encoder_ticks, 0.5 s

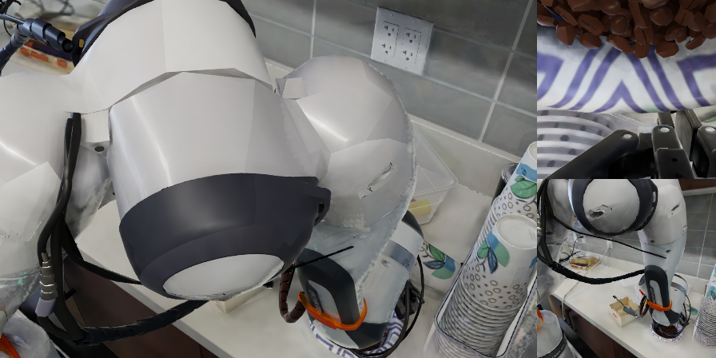R joints -65 37 32 -127 -137 154 132, 516 -280 26, 45 -41 -79, 69 73 2, 9. Camera -32 -404 797, 56 45 -70, 63 -78 0
1311,2464,2412,607,484,3805,3552,9

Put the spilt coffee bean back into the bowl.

1295,2243,2414,432,1033,3894,3310,0
